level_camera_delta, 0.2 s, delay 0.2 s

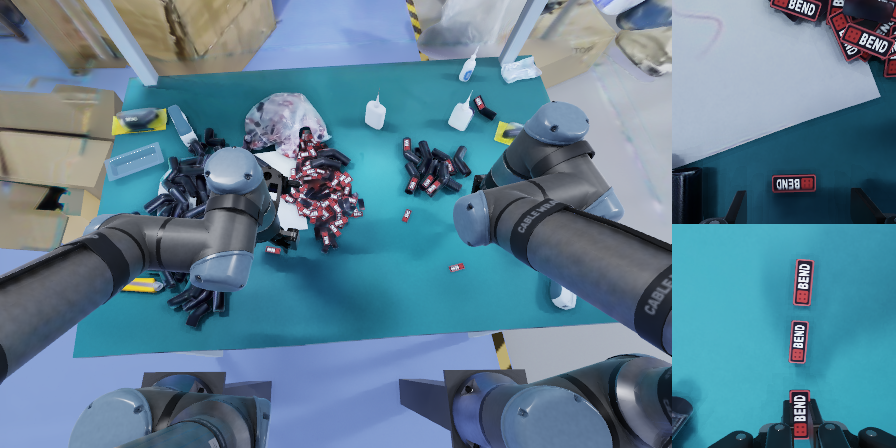R 317 720 319, -4 100 -5, 10 -5 -99, 13. L -144 725 254, 0 100 -1, 98 0 -20, 71. Camera 761, 0 92 39, 100 0 0

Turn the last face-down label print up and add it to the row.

R502523501506510495487 L497524501500500500501
